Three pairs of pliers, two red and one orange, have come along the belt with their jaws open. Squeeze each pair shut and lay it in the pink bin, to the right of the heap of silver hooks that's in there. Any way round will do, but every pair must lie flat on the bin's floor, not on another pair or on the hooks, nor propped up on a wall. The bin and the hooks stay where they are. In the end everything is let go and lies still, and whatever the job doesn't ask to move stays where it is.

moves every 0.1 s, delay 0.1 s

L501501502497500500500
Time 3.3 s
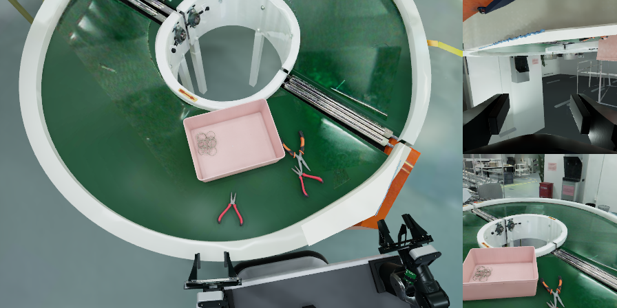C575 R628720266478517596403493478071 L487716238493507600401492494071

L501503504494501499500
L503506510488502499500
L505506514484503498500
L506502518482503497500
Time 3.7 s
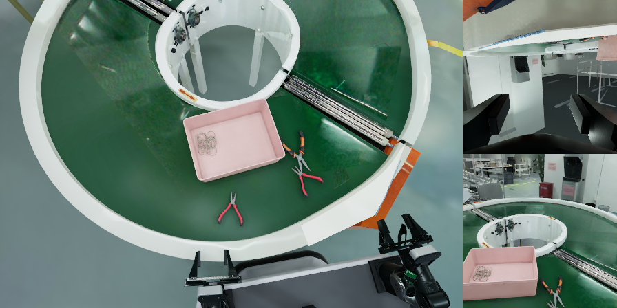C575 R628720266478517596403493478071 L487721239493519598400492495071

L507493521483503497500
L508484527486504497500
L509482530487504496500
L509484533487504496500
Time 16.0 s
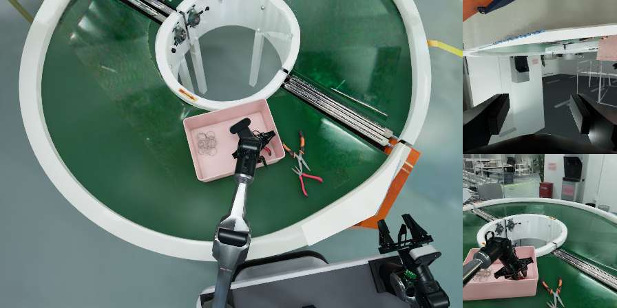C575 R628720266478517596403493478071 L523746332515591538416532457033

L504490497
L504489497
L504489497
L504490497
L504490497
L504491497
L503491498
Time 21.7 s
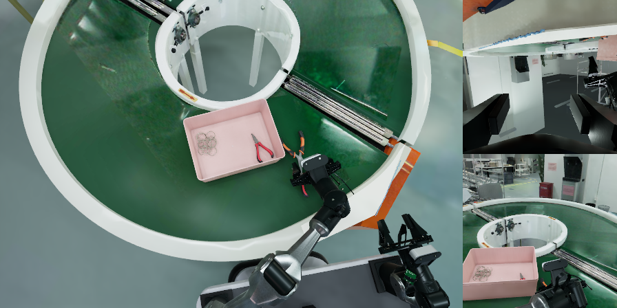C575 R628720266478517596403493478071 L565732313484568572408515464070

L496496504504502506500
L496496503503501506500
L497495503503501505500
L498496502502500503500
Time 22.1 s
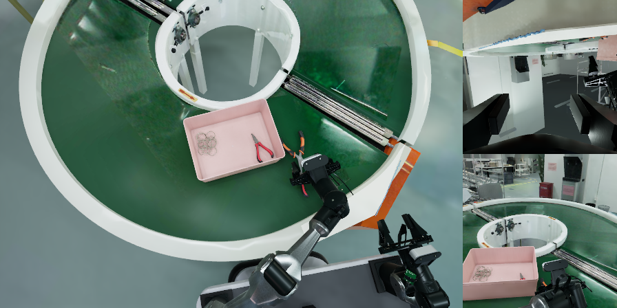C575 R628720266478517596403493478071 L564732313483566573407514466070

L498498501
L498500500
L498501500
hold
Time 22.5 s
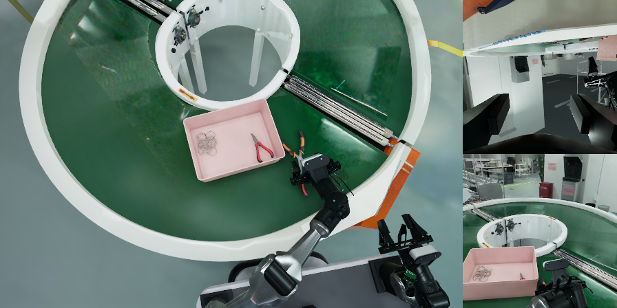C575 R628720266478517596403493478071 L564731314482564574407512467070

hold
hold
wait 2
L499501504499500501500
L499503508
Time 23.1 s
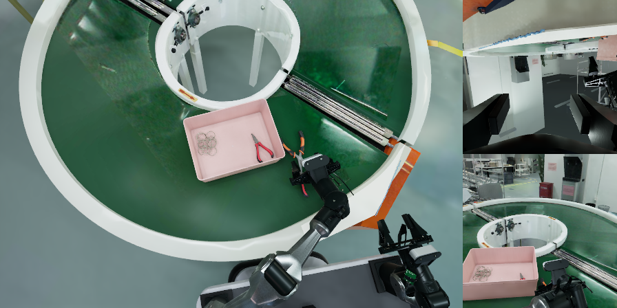C575 R628720266478517596403493478071 L564731314481564574407512466070

L497507515497500502500
L496511520495500502500
L492516522494500503500
L491518520494500502500
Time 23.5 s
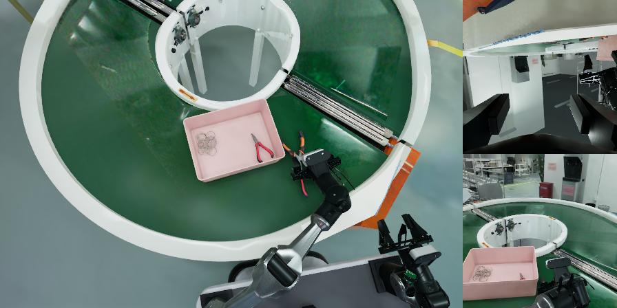C575 R628720266478517596403493478071 L565733319480565573406509466070

L494521513495501502500
L497522507495501501500
L500519503496501500500
L501516501497501500500
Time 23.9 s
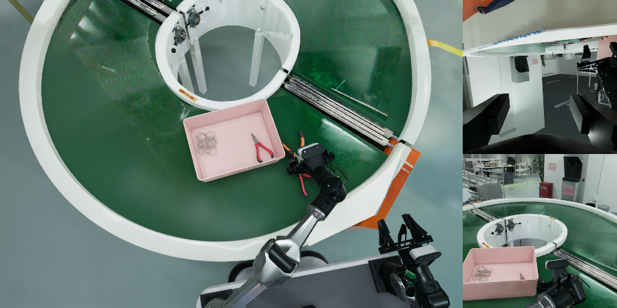C575 R628720266478517596403493478071 L563741323477569569406504466070

L500512501
L500510502498501499500
L501506502
L501503502
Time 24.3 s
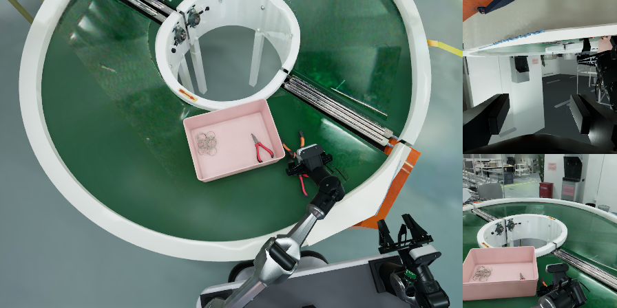C575 R628720266478517596403493478071 L562745322476570567406501465070

L501499502
L501496502
L502496502
L502497502
L501496502
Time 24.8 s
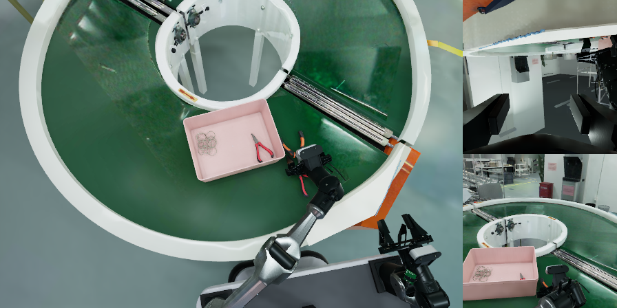C575 R628720266478517596403493478071 L562747322476571567406501466070

L501496502
L501497501
L501498500
hold
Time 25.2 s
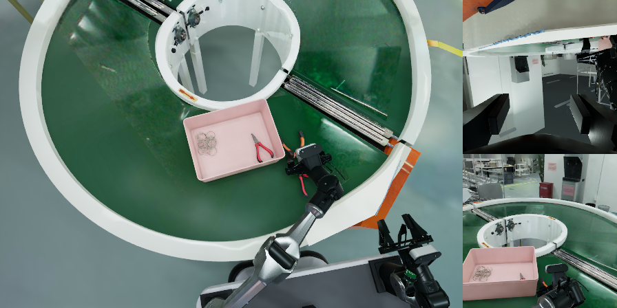C575 R628720266478517596403493478071 L562746323478571567406503466070

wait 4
L500500500500500500460
L500500500500500500460
L500500500500500500460
L500503499500500500463
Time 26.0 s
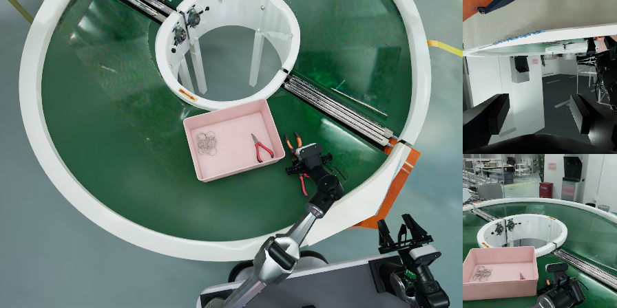C575 R628720266478517596403493478071 L563745323479571568406504466036

L499504499499499501467
L499504499499499501467
L499503499499499501467
L498496499500500501490
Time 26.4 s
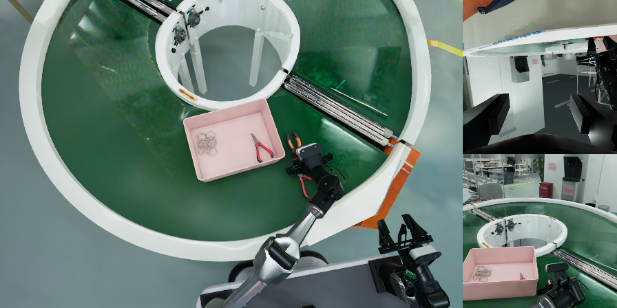C575 R628720266478517596403493478071 L563745323479571568406504466034

L498489499
L499479499501502500490
L500470499502503499490
L503463500502509499490
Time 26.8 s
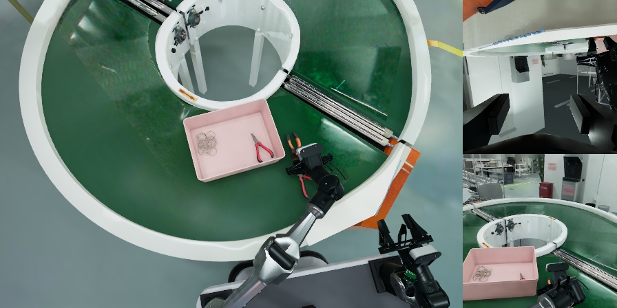C575 R628720266478517596403493478071 L563744323479571567405502467034

L505460502501513500490
L506462504501516501490
L507464505502518501490
L507468505503515500490
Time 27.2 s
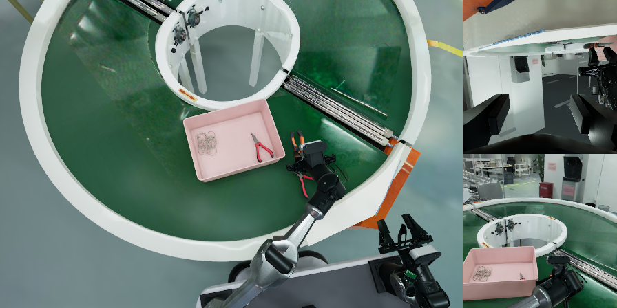C575 R628720266478517596403493478071 L563736322486573567402499480034

L507472505503512499490
L506479504503507498490
L506484504503505497490
L506484505504503496490
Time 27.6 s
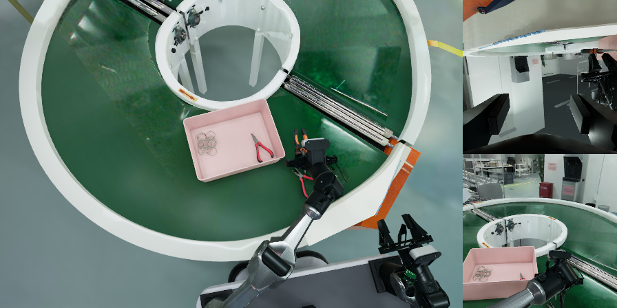C575 R628720266478517596403493478071 L564732322491573567401497490034

L506484505504502496490
L506484505504502496490
L506484505504502496490
L505485504504502496490
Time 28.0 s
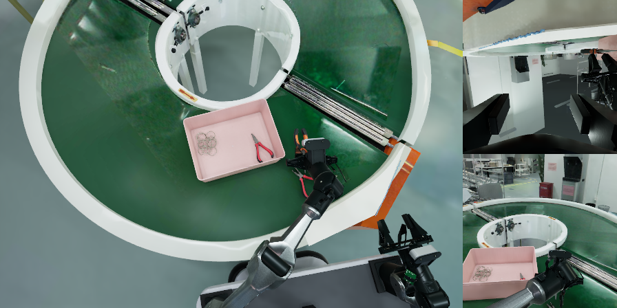C575 R628720266478517596403493478071 L564732322492573567400497491034

L504487503503501497490
L502493502
hold
L500503500
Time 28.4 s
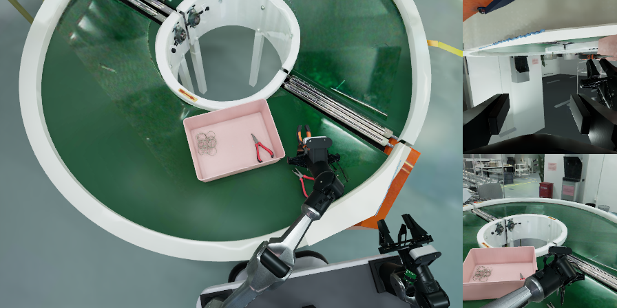C575 R628720266478517596403493478071 L565728324495571570400501493034

L500503500
L500502500
L500502500
L500502500
L499503500
L499503500
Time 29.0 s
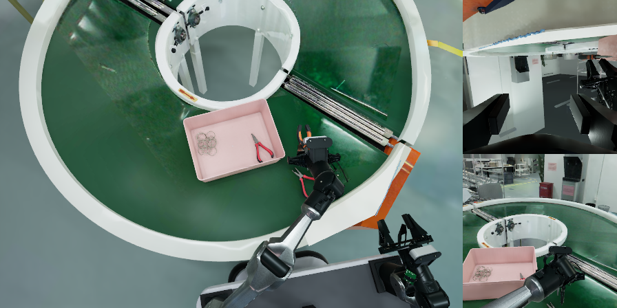C575 R628720266478517596403493478071 L565728324496571570400501493034

L499502500
hold
hold
hold
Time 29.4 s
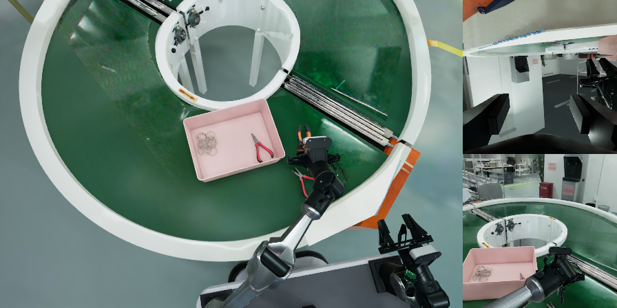C575 R628720266478517596403493478071 L565728324495571570400501493034

hold
L500495500500503500490
L500491500500506501490
L496482502500512502490
L494472504501517502490
L483468508500520501490
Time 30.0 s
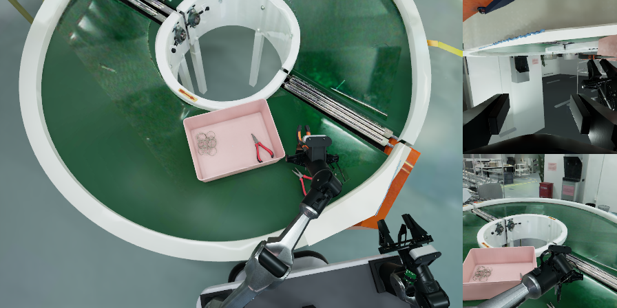C575 R628720266478517596403493478071 L564726324499573568400498500034

L475467511500521501490
L468473512499518499490
L467479512499515498490
L472484510499512496490
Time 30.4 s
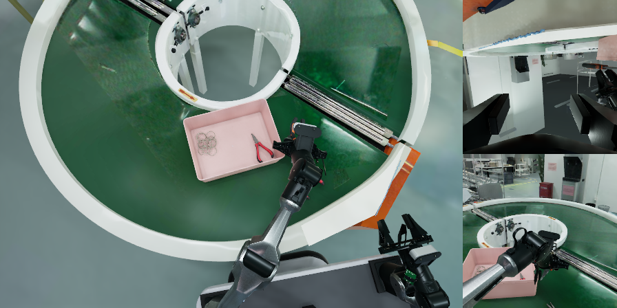C575 R628720266478517596403493478071 L553717328511575565402496521034

L473489509499512495490
L472490508499512494490
L471490509500511493490
L470492509501511492490
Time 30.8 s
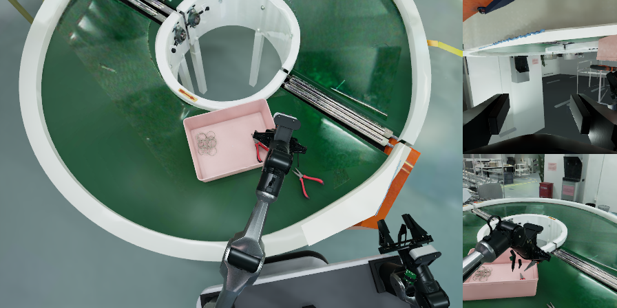C575 R628720266478517596403493478071 L540715331519577561405498532034

L471494510502511492490
L474494510503511491490
L475497511504512492490
L476503512505514493490
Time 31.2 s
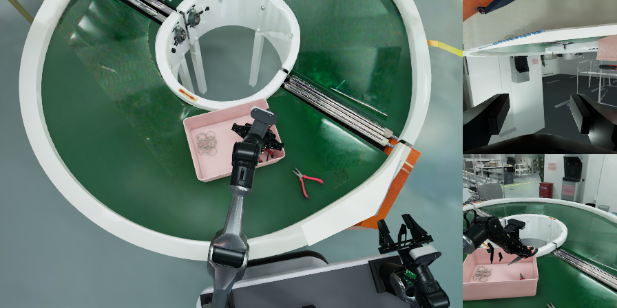C575 R628720266478517596403493478071 L525714335528575559409501542034

L484505511505512493490
L488512513507515495490
L489516516508517497490
L495523517510520499490
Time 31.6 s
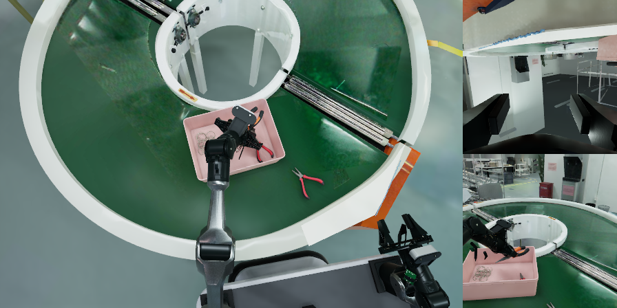C575 R628720266478517596403493478071 L513718338535573558417497555034

L497526517510521500490
L502527514510520501490
L506524512510518500490
L512513508508513497490
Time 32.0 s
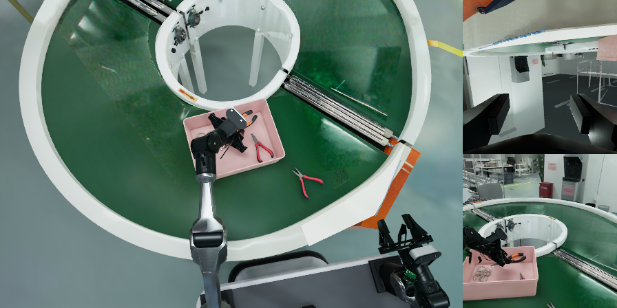C575 R628720266478517596403493478071 L507731342541573554433484572034

L515507507505508494490
L515503506503503491490
L515502506502501490490
L515502505501500490490
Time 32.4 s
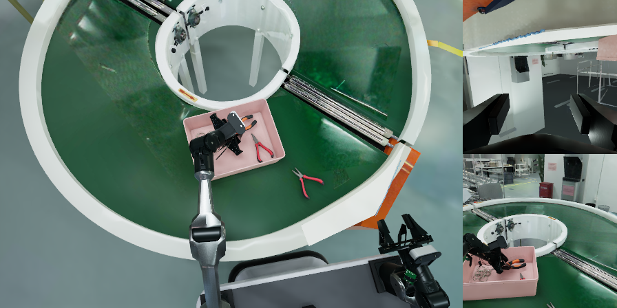C575 R628720266478517596403493478071 L507739343544573552442479579034

L515502504500500490490
L515500503500500490490
L514498503500499490490
L514498503500499490490
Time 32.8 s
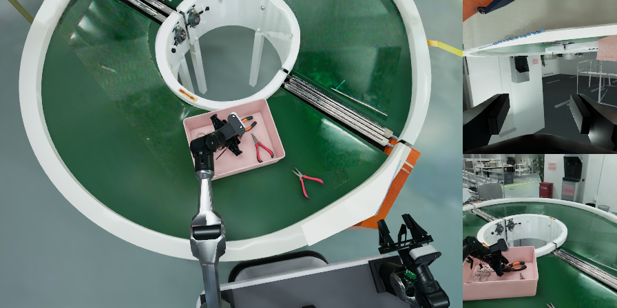C575 R628720266478517596403493478071 L507742344544574551443479579034

L514500503499499490490
L514503503499499490490
L514503501499499490490
L514502501499499490490
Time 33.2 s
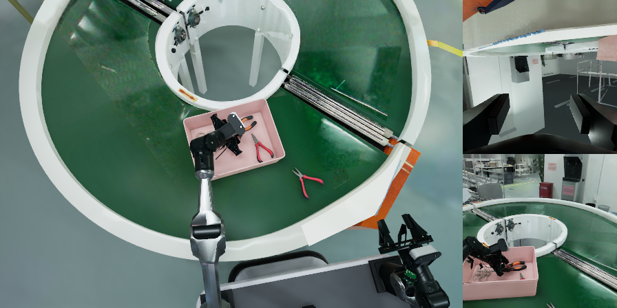C575 R628720266478517596403493478071 L507742344544574551443479580034

L514502501498498490490
L514502501498498490490
L514502501498499490490
L514502501499499491490
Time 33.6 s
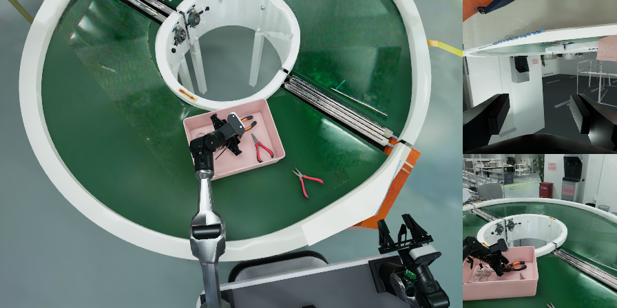C575 R628720266478517596403493478071 L507742344545573551443479579034

L514501501499499491490
L514502501499499492490
L512501500499500493490
L511500499499500495490
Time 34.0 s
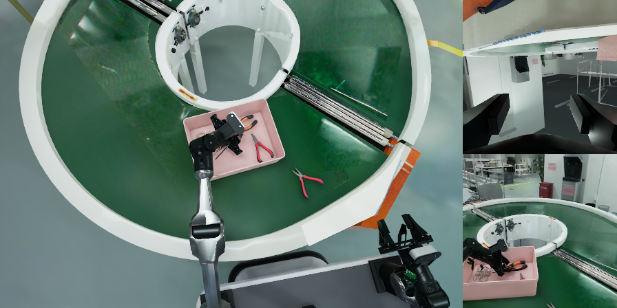C575 R628720266478517596403493478071 L507743345547571552441482578034

L509499498499501497490
L507498498
L505498498
L505498498
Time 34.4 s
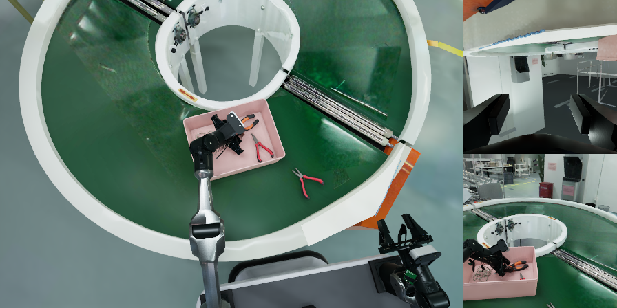C575 R628720266478517596403493478071 L508743345549570552440484578034

L504498498
L503498498
L502498498
L501498499
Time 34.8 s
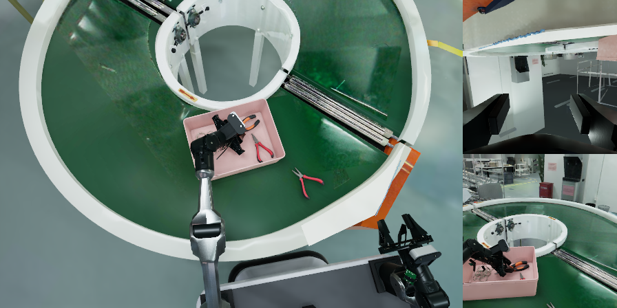C575 R628720266478517596403493478071 L510743345549570552440484579034

L500498499
hold
L498498500
L498498500
